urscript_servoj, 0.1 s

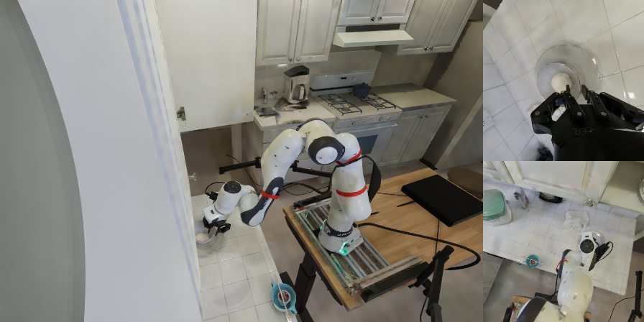R joints -23 19 2 -131 -20 169 -63, 571 -214 72, 27 -17 -95, -82 47 -32, 34. Camera 693 495 1043, -29 -74 -60, -93 36 0
servoj([-0.4100, 0.3383, 0.0307, -2.2796, -0.3500, 2.9414, -1.1013])
rq_move(155)

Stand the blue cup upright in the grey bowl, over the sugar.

servoj([-0.4419, 0.0953, 0.1190, -2.4389, -0.2478, 2.8435, -1.1635])
rq_move(157)
